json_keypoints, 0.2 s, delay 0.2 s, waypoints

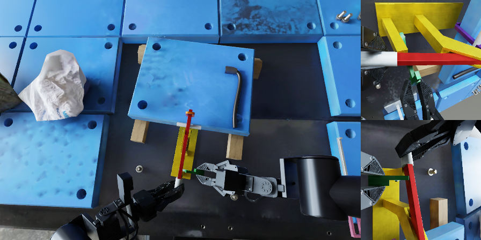R 139 -32 104, 10 66 -75, 99 -14 0, 18. L 88 47 77, 38 -75 -54, -32 -66 68, 24. Camera 161 19 764, 24 4 -97, 4 -100 -4
{"right": {"points": [127.5, -110.5, 194.1, 120.1, -29.2, 104.1, 157.8, -34.6, 104.2]}, "left": {"points": [41.8, 136.3, 142.0, 80.6, 31.9, 92.0, 94.6, 61.1, 61.7]}}

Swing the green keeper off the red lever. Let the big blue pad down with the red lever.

{"right": {"points": [124.5, -127.6, 175.9, 127.3, -39.0, 94.4, 147.1, -41.9, 94.4]}, "left": {"points": [38.5, 138.2, 137.3, 79.5, 42.9, 76.2, 85.5, 56.3, 62.6]}}
